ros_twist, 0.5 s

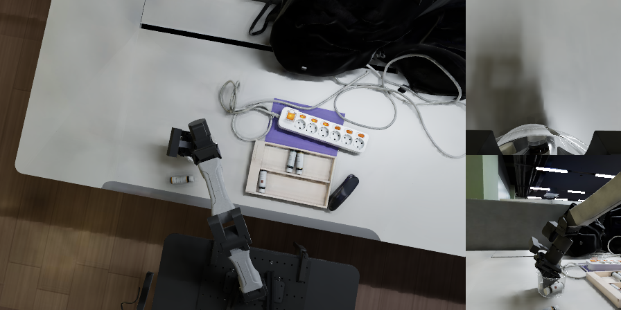R 444 278 19, 13 50 -85, 99 -3 13, 31. Camera 326 114 1508, 7 2 -100, 18 -98 -1

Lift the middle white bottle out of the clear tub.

twist: {linear: {x: 0.000, y: 0.000, z: -0.003}, angular: {x: 0.00, y: 0.00, z: 0.00}}
gripper: {position: 0.031}
